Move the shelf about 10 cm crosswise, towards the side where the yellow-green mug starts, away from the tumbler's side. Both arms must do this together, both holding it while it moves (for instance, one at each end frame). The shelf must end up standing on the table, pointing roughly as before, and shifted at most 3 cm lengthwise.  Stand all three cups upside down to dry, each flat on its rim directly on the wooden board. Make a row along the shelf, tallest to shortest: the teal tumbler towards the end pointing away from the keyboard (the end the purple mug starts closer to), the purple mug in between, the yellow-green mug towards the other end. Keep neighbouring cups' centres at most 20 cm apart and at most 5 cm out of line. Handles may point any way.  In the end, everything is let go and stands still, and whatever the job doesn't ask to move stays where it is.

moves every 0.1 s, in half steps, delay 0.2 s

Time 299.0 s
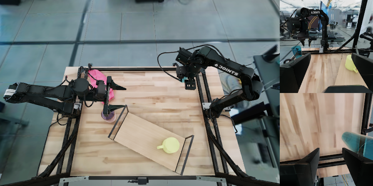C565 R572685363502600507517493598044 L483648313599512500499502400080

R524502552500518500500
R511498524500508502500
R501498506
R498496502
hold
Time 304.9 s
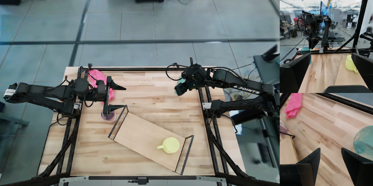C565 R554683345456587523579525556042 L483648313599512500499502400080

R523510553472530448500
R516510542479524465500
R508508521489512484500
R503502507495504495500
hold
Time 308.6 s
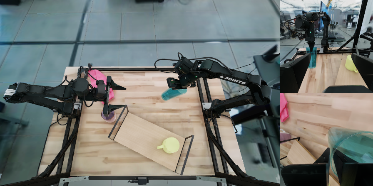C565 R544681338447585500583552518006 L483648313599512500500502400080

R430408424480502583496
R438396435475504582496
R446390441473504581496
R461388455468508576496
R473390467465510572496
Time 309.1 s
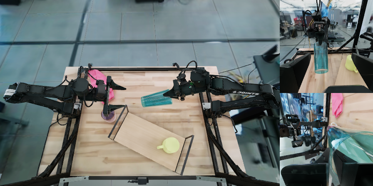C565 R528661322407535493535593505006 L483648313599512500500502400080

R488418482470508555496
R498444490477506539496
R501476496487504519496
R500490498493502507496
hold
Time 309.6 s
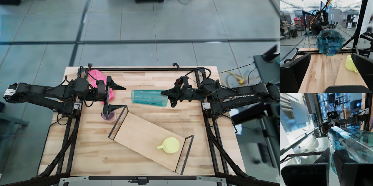C565 R523640315401487497487597482006 L483648313599512500500502400080

hold
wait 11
L502496500502500498500
L514490499500502490500
L525484501499502482500
L533484502498500480500
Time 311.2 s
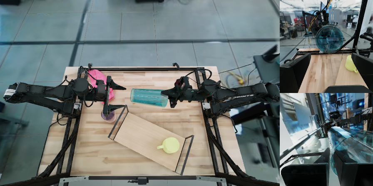C565 R523639315401485499485597480006 L484648313599510500499502400080

L537484501498500480500
L537490501500500488500
L536494499
L535496499
L535496499
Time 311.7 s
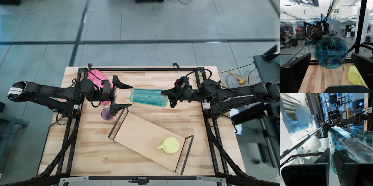C565 R523639315401485499485597480006 L493644314600496499499502400080

L533500500
L533498500
L522498500
L514498499
L504498499
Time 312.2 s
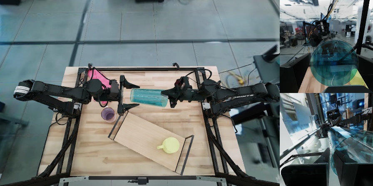C565 R523639315401485499485597480006 L500644314600496499499502400080

L502500500
L500502500500500500460
L500500500500500500460
L500500500500500500460
L502500500498500500460
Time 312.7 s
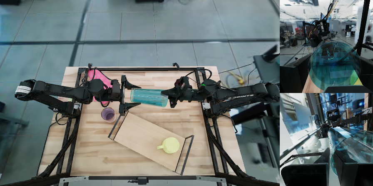C565 R523639315401485499485597480006 L502644313600496499499502400070

L500500500498500498460
hold
hold
hold
hold
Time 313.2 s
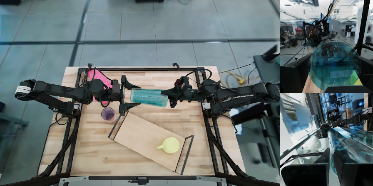C565 R523639315401485499485597480006 L502644313600496499499502400070

R500500500502500500530
R500500500502500500530
R500500500500500500523
R500502500500500498505
hold
hold
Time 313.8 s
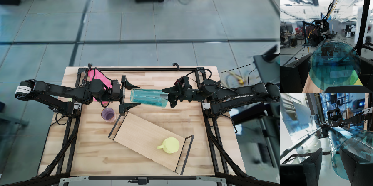C565 R523639315401485499485597481033 L502644313600496499499501400070

hold
R508502500
R515504501
R541514500 L492496502
R565518498 L484496499
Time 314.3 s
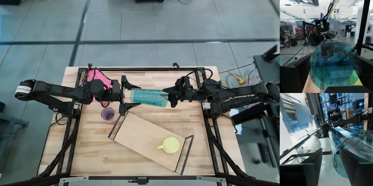C565 R524639316401485499486597481033 L502644313600496499499501400070

R561518500 L475500499501502504490
R547516499 L473504495502502508490
R524508499 L492538481501504528490
R508504500 L512568467503508546490
L514594455504512564490
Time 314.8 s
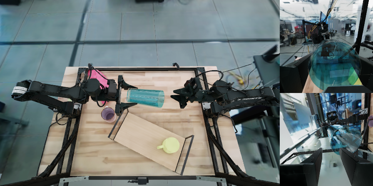C565 R536642315401485498486597481033 L497645313600501498498501400070

L508608449506512574490
L496604448509512578490
L486598450509512578490
L477586454511512575490
L471580455513512577490
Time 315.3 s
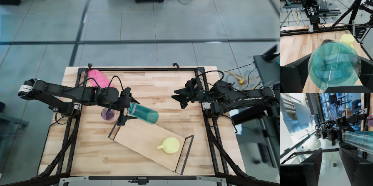C565 R537642315401485498486597481033 L497669301582557490487502401070

L470566459512512571490
L470556463513510567490
L481536477509506545490
L489522486505504527490
L495508495502502510490
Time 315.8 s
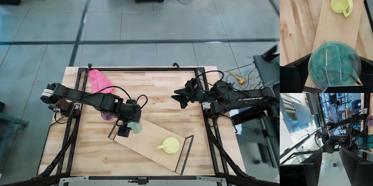C565 R537642315401485498486597481033 L489686291529595493476501403070

hold
hold
hold
hold
hold
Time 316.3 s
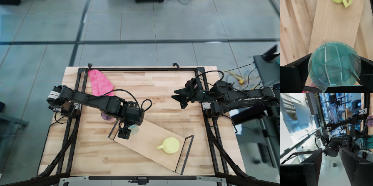C565 R537642315401485498486597481034 L488687290526596494476501403070

L500502500
L500502500
L502512498
L502524498
L500530500
L500530502
L500520500
L500512500
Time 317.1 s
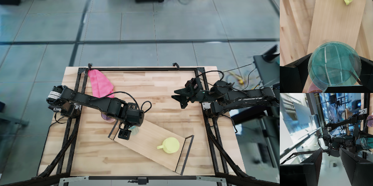C565 R537642315401485498486597481033 L488693290526596494476501403070

L500508500
L500508500
L500508500
L498508500
L498508500
L498508500
L498508500
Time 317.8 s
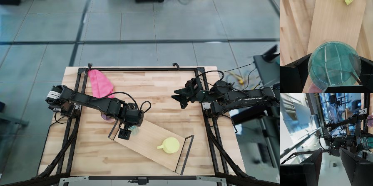C565 R537642315401485498486597481033 L489693290527596494476501403070

L500506500
L500506500
L500506500
L498506500
L498508500
L498508500
L500506500
L498508500
L498508500500498502514
L498506500500500502512
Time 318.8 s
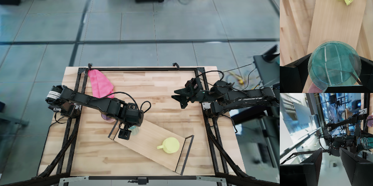C565 R537642315401485498486597481034 L489693290527596494476501403070

L496492501500500502511
L492474502
L484442503
L477418507
L453428511503512507464
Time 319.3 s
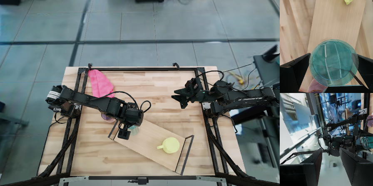C565 R537642315401485498486597481034 L487688290526596494476500403081

L434450515507522515464
L405494525512542522476
L387524534515554524495
L380556542514558522500
L384568543513556516500
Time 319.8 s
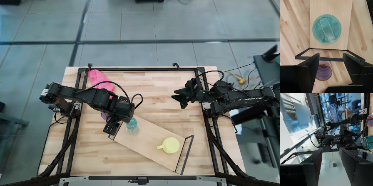C565 R537642315401485498486597481034 L469679296512599496452502412045

L396584539513546512500
L408592532510542510500
L435574523505528507500
L458552514503518504500
L481524506500508502500
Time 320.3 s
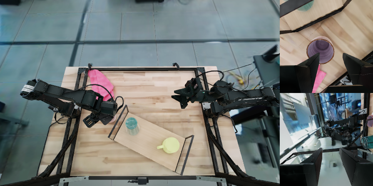C565 R537642315401485498486597481034 L444697304501600500421501438045

L492510502
hold
hold
hold
hold
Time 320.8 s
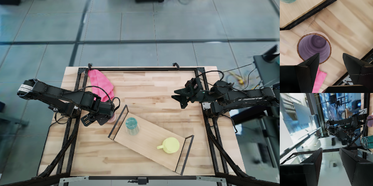C565 R537642315401485498486597481034 L441700305501600500420501440045

L500502500
L500504500
L500518500500498500500
L502532498500496500500
L502544498
L504550499500496500500
L502548500
L500540500
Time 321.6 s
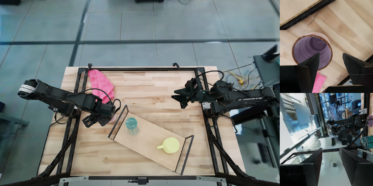C565 R537642315401485498486597481034 L442708305501600500421501438045

L500524500500500500460
L500512500500500502460
L500504500500500500468
L500502500500500500489
L498502500500500500495
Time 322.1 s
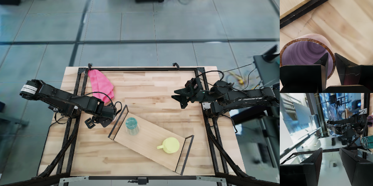C565 R537642315401485498486597481034 L442714305500600501421501438006

L500500500500500500495
L500500500500500500495
R498500500502500500500 L500498500
R496500499506500499500 L500494500
R487500494532506496540 L497472496495496497495
R476498490556510495540 L494452491491494496495
R466498484580510492535 L483424475472482483495
R460500481592512490516 L470410461457470476495
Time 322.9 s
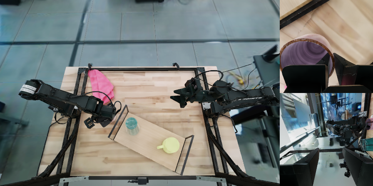C565 R535642314401487498487599494055 L441711304501600499422500437006

R455502478598510489506 L462402450442462466495
R455504478598510489500 L459402447438462463495
R457508476598506491500 L463406448437464459495
R456508472598504491500 L470408453437466457495
R456510472598504491500 L490408459433468458495
